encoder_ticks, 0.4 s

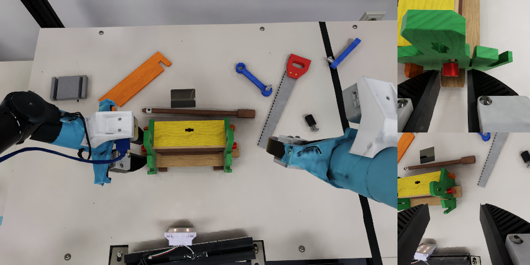R joints 15 54 -53 9 62 22, 224 -186 208, 47 27 -84, -6 -94 -33, 60. L joints -13 99 -51 -48 50 110, 276 86 43, 1 -58 -81, -100 -2 0, 32. Camera 105 -31 619, 34 -1 -94, -3 -100 0
2217,2663,1444,2146,2752,2303,60,1904,3173,1463,1498,2612,3301,32

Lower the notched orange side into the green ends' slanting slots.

2217,2663,1444,2146,2752,2303,60,1902,3177,1469,1503,2599,3303,32
